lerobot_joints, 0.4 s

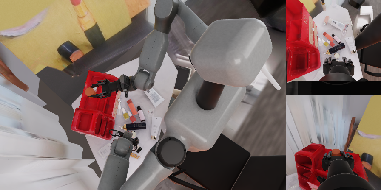R joints 28 74 -100 111 92 24 51, 488 172 251, 70 63 -35, 67 -74 1, 47. L joints 145 7 -60 -130 -32 32 10, 191 220 78, 10 -33 -94, -96 -27 -1, 60. Camera 59 294 1422, 16 -22 -96, -81 -59 0
{"right_j1.pos": 28.4, "right_j2.pos": 73.6, "right_j3.pos": -100.3, "right_j4.pos": 111.1, "right_j5.pos": 91.8, "right_j6.pos": 24.4, "right_j7.pos": 50.5, "right_grip.pos": 53, "left_j1.pos": 145.3, "left_j2.pos": 7.2, "left_j3.pos": -59.9, "left_j4.pos": -130.3, "left_j5.pos": -32.2, "left_j6.pos": 31.8, "left_j7.pos": 10.1, "left_grip.pos": 67}

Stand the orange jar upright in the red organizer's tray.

{"right_j1.pos": 26.2, "right_j2.pos": 73.3, "right_j3.pos": -99.2, "right_j4.pos": 109.0, "right_j5.pos": 90.9, "right_j6.pos": 24.2, "right_j7.pos": 49.2, "right_grip.pos": 3, "left_j1.pos": 146.6, "left_j2.pos": 8.6, "left_j3.pos": -59.8, "left_j4.pos": -129.6, "left_j5.pos": -33.2, "left_j6.pos": 31.2, "left_j7.pos": 8.4, "left_grip.pos": 66}
